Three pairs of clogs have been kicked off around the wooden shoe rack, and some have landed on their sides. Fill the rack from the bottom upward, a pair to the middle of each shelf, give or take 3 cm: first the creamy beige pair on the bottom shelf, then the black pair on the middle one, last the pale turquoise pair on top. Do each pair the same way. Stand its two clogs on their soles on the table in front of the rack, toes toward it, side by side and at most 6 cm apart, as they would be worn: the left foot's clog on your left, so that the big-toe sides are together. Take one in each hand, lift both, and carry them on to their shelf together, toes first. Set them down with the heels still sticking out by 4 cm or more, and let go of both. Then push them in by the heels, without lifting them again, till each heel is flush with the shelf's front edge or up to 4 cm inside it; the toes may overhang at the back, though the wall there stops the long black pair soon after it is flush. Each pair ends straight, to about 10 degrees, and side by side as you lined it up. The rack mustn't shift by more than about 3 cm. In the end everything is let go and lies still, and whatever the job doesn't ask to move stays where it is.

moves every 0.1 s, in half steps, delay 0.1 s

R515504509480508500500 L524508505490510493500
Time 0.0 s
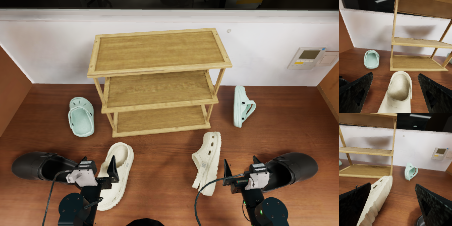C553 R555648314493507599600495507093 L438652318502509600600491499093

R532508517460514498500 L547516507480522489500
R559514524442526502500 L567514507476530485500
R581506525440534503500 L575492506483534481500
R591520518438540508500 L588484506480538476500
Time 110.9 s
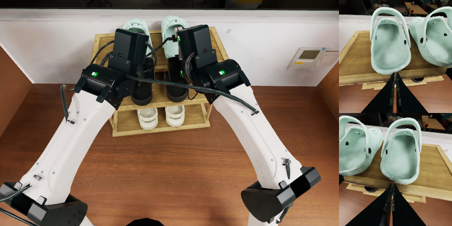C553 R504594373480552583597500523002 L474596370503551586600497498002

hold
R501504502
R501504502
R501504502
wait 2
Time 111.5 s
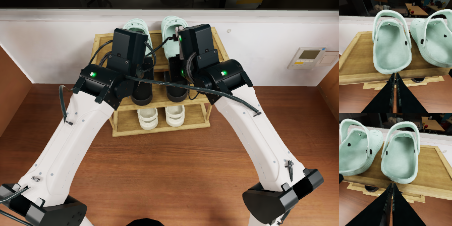C553 R504594372480551584597500523002 L474596369502551586600497499002

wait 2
L498502510
L495504518
L489502520
L481502526
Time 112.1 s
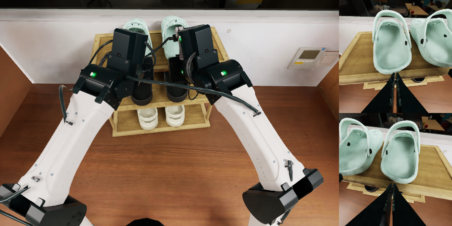C553 R504594372480551584597500523002 L474596369502551586600497499002

L486502524
L492502521
L497500519
L499502518
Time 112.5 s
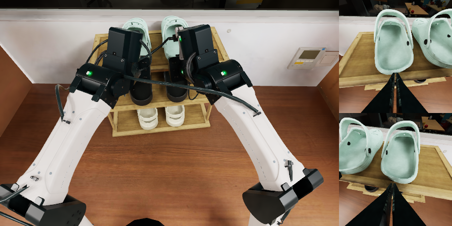C553 R504594372480551584597500523002 L472596370503551586600498498002

L497502512
L494502507
L499502498
L505504491
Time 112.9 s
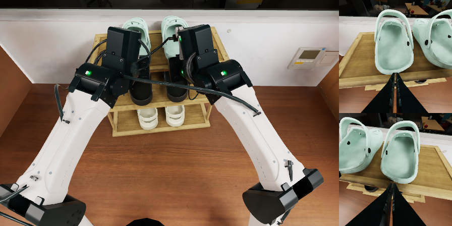C553 R504594372480551584597500523002 L471596371503551586600497498002

L505504491
L503502492
L501500493
L501498493
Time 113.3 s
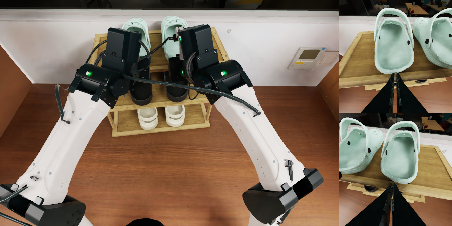C553 R504594372480551584597500523002 L471596370503551586600498498002

L499498494
L499498494
L499496494
L500492496
L502492495
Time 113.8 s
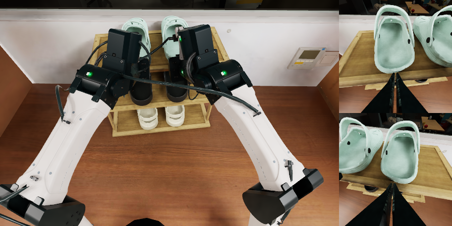C553 R504594372480551584597500523002 L471597370502552585600498498002

L503496497
L504498498
hold
hold
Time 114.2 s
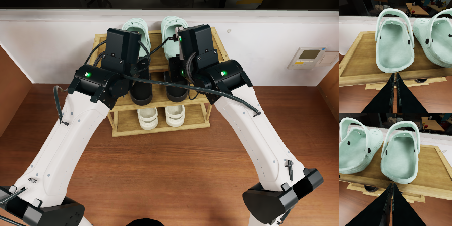C553 R504594372480551584597500523002 L471596370502551586600497499002

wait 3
R514496459500500500540 L493492459502502499540
R529492414500500500540 L487486418502502499540
R540478383503500501532 L483476385504500498532
R541458376509500505514 L481470375505498498514
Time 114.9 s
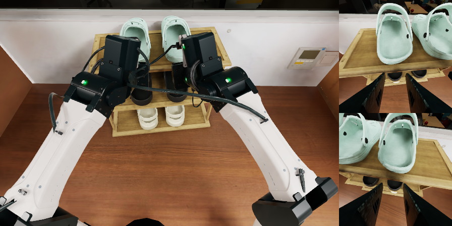C553 R508596365482554582597499523045 L471596362504551586600497497045

R533468393506500504506 L475488391500496500507
R530490416 L474508413496496502500
R520510447 L479520444493496503500
R512522464493500499500 L487524462492496506500
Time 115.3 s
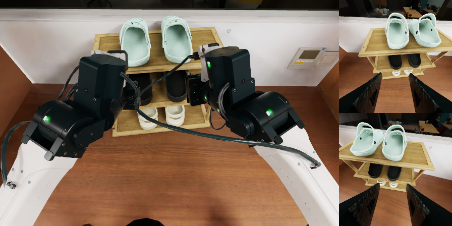C553 R516589347481548586597499523055 L467591343505548587600496497055

R502520479493500499500 L493520484494496505500
R495516489494500501500 L496518495495498504500
R493510494 L496514500495498502500
R493510494 L498512501
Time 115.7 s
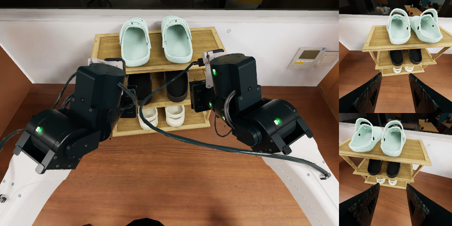C553 R518591345481549585598499522055 L466592339504549587600497498055

R490508493 L498510501
R493508494 L498508501
R494506496 L499508503
R497504497 L500504504
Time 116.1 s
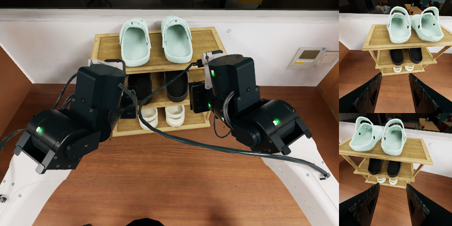C553 R517591344481550585597499522055 L466593339503550586600497498055

R497502499 L500504504
L502502504
L502502504
L502502504
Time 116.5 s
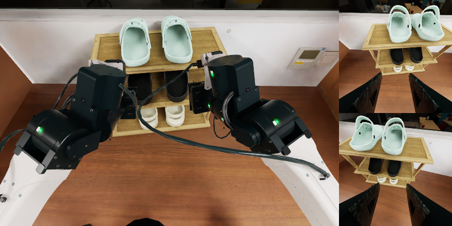C553 R517591344481551584597500522055 L466593338503551586600497498055

hold
hold
hold
hold
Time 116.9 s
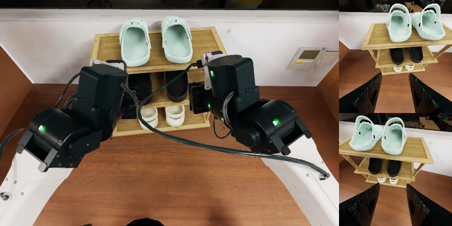C553 R517592344481551584597500522055 L466594339503551586600498498055

hold
hold
hold
hold
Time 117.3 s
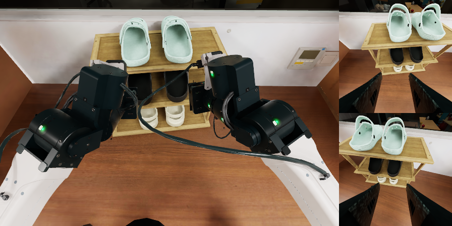C553 R517592344481551584597500522055 L466594339503552586600498498055

hold
hold
hold
hold
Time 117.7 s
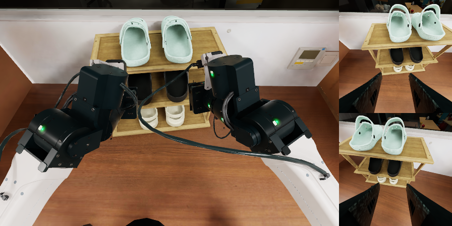C553 R517592344481551584597500522055 L466594339503551586600498498055

hold
hold
hold
hold
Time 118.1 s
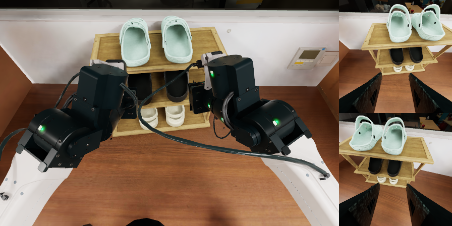C553 R517592344481551584597500522055 L466594339503551586600497498055

done
